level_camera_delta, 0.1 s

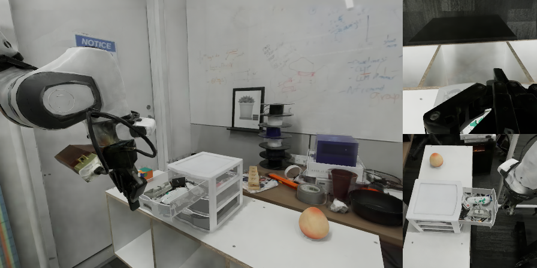R -169 251 432, 10 99 12, -76 0 65, 0. Camera 396, -1 19 98, 100 3 0

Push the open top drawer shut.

R529501533501502498500
